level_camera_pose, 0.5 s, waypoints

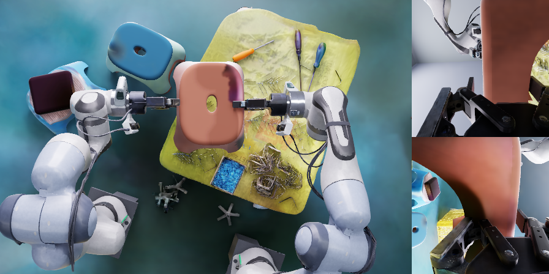R 98 1316 102, -100 -1 -1, 1 -100 0, 46. L -79 1319 108, 100 2 0, -2 100 2, 84. Camera 1592, 0 100 0, 100 0 0
R525829275400499499501400500046 L480830277600502500498600502084

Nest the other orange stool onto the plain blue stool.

R525829276400499499501400500006 L489828275600502501498600501084
